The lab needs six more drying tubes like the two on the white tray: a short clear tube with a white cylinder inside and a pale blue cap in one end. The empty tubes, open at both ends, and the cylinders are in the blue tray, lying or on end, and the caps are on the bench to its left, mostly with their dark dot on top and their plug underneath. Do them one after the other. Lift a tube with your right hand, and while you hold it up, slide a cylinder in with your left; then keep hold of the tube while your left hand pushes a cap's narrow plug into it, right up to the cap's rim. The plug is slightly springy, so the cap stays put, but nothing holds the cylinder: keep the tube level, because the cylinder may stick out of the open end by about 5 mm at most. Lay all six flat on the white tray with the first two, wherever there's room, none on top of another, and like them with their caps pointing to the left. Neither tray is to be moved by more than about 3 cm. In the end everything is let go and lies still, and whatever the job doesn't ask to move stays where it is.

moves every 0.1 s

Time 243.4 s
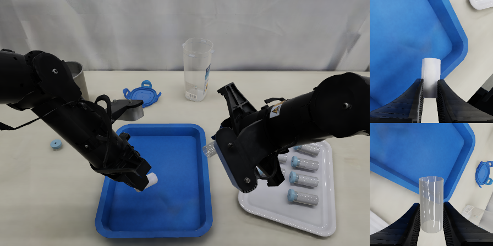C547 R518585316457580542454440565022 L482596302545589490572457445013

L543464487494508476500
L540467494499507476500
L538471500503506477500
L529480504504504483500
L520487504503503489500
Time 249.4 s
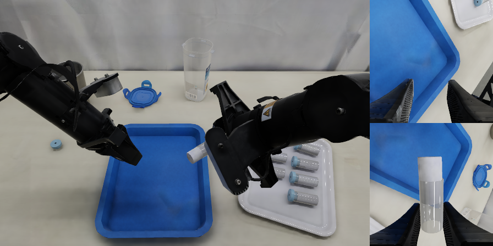C547 R514583314457579542454440565022 L478590312559580492564448443035

R504477498 L471510517499495509500
R505471498501500500490 L465513521499494511500
R505479499 L474509515499495508500
R506478499 L473509515499495509500
R507474499 L470511518499495510500
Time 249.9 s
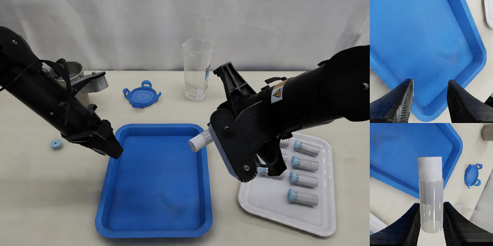C547 R515574314456579543453439564022 L467594318549587495573456448035

R508468499 L465513521499494511500
R506477498 L473510515499495508500
R507477497500501500490 L473510515499495509500
R508475497 L470510517499495510500
R508469498501502501490 L464512521499494511500
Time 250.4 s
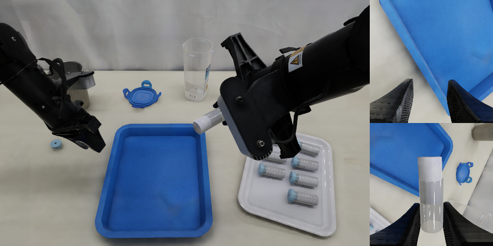C547 R517564315456578544454438563022 L455599326536593496582466453035

R507477498 L473509515500496508500
R505488498 L472509515500496509500
R504496498 L469511517500495510500
R504498499 L464513521500494512500
R504497499 L472509515500496509500
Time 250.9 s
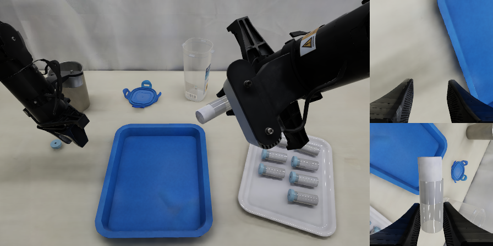C547 R517560315455577545455437563022 L443604332524597497588477459035

R504497499 L472509516500496509500
R502497499 L469510518501496510500
R501498499 L466511520501495511500
L472508515500496509500
L476507514501496507500
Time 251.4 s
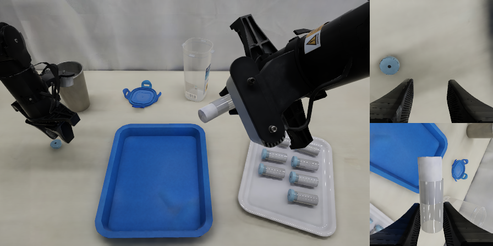C547 R518559314456578545455437564022 L432608339511599498592489463035

L479505512501497506500
L481505511501497506500
L483504510501497505500
L485504508501498505500
L487503507501498504500
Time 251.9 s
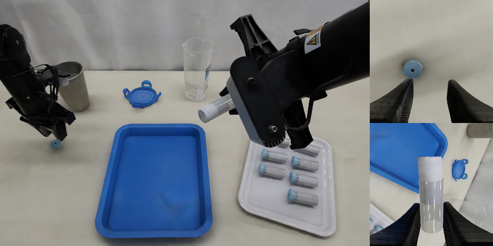C547 R518559314456578545455437564022 L427611342505600498594495465035

L488502507501498503500
L489501507501498503500
L489501507501498503500
L490502506501498503500
L492501504
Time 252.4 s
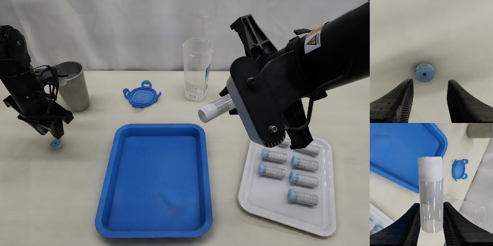C547 R518559314456578545455437564022 L424612345501600498594498466035

L494500502
L496499502
L496499502
L497499502
L497499502
L497499501
L498499501
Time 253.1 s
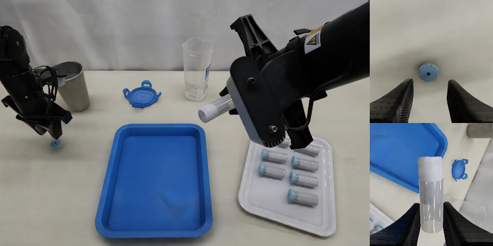C547 R518559314456578545455437564022 L423612345500600498594499467035

hold
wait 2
L500505500
L500512500
L499517499
L499520498
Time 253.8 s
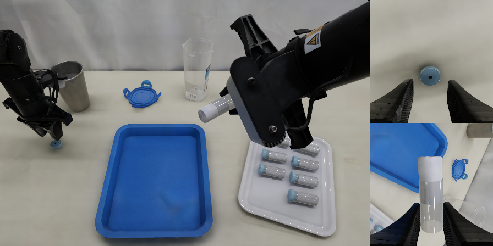C547 R518559314456578545455437564022 L422615345500600499595500468035

L500518497
L500515498
L500512498
L501512498
L501512498
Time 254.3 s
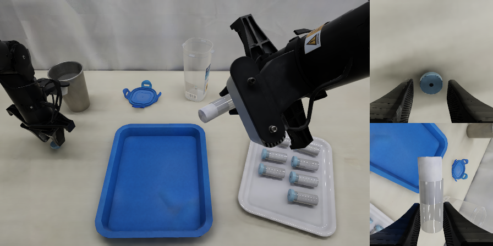C547 R518559314456578545455437564022 L422619345500600499595500468035

L501512498
L501511498
L501508498
L501505498
L501504497
